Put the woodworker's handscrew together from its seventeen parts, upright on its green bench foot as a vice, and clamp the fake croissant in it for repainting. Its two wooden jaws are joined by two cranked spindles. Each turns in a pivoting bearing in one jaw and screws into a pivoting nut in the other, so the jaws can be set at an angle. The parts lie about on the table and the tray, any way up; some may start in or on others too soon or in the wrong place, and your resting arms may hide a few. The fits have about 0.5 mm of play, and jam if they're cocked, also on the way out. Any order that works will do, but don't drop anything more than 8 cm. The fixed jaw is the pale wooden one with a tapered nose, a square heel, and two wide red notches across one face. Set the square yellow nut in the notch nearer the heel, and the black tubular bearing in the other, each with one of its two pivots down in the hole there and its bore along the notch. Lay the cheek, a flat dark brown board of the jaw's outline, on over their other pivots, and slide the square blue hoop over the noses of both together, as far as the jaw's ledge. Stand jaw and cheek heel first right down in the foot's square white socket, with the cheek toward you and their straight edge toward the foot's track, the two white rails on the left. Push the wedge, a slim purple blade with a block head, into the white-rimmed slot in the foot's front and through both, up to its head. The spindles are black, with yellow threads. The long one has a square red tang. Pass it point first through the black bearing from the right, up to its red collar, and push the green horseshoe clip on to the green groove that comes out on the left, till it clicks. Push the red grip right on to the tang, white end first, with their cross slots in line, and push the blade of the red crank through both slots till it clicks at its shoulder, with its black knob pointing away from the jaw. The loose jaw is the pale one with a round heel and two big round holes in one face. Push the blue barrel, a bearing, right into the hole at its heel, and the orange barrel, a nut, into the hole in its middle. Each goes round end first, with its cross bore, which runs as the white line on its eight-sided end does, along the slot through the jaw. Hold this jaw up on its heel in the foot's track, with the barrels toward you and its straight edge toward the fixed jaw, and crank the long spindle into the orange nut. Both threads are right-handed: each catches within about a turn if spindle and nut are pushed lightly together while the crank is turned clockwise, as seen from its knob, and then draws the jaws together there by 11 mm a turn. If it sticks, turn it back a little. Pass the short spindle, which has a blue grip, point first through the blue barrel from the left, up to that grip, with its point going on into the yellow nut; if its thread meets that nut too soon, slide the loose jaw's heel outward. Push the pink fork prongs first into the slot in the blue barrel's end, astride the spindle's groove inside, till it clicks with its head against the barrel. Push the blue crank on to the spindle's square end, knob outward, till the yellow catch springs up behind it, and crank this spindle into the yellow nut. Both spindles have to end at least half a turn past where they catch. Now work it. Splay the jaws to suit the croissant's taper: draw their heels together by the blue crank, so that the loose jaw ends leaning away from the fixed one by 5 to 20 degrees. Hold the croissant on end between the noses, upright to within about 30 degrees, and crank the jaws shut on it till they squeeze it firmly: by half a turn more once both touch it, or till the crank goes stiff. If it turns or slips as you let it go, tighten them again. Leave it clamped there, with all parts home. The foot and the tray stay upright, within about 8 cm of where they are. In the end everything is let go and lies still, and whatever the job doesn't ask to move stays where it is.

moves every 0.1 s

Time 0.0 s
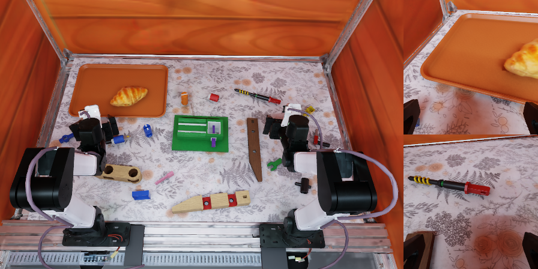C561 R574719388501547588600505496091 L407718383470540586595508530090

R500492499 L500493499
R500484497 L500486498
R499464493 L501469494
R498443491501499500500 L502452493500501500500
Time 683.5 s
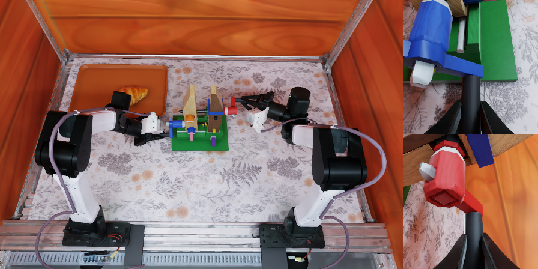C561 R535699392414517549502406535014 L468730372577563512504514401015

L499507512507501502490
L499507512507501502490
L499507512507501502490
L499507512507501502490
L499507512507501502490
L499507512507501502490
L499507512507501502490
L499507512507501502490
L500509507506501502490
L500510502504501503490
L499514514506501503490
L499518527507500504490
L499513541509500503490
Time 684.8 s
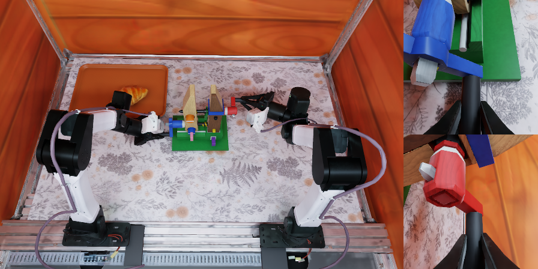C561 R535699392414517549502406535014 L468731374576564512504514401015

L500506552511500502490
L500501542511501502490
L502488536511502500490
L502484529508502500490
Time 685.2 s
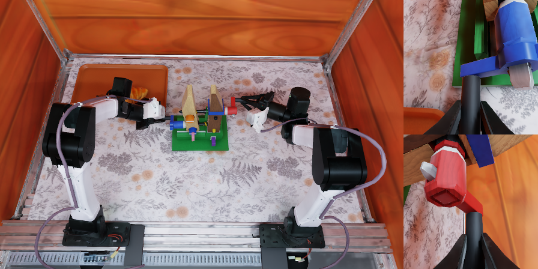C561 R535699392414517549502406535014 L469726389576561520504527404015

L504478518504503499490
L505470515503502499490
L506469506502502498490
L508466498502502497490
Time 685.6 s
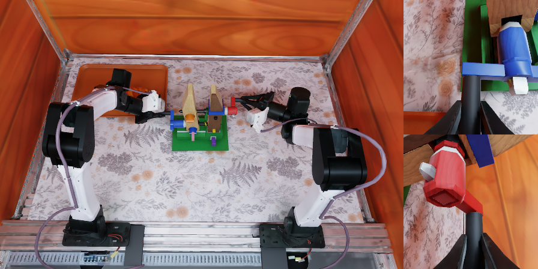C561 R535699392414517549502406535014 L469720389577562516502523403015

L510465487503502496490
L511464477503502496490
L512474468501502496490
L512485461499502496490
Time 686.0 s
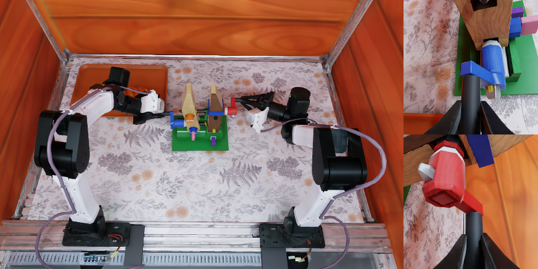C561 R535699392414517549502406535014 L469712383576563516501523403015

L511501458496502496490
L510513457495502497490
L510514468496503497490
L508522473496503498490
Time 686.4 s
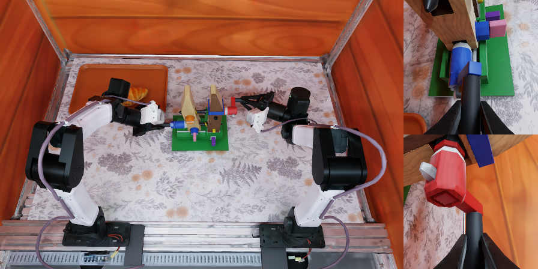C561 R535699392414517549502406535014 L470714373576563515503519402015

L507532474495503499490
L506536472494503500490
L505540480495503501490
L503543490498502502490
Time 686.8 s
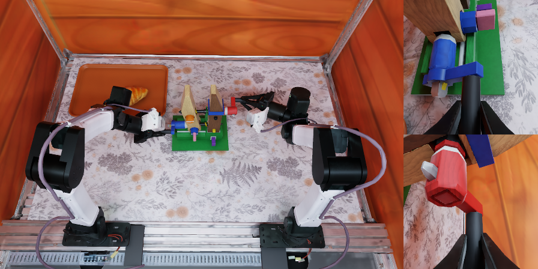C561 R535699392414517549502406535014 L470720369576563514504517401015

L502547503500502502490
L502551513501501503490
L501544526504501503490
L500533538507500503490
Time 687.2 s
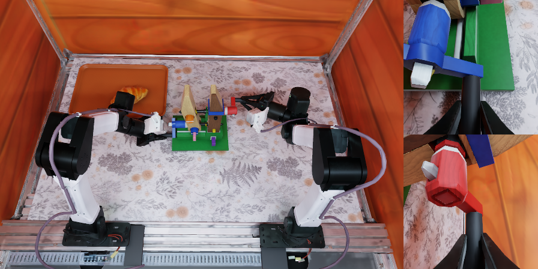C561 R535699392414517549502406535014 L471730372576564512504513401015

L500516546510500503490
L500504551512501502490
L500500541512501502490
L502488536511502500490
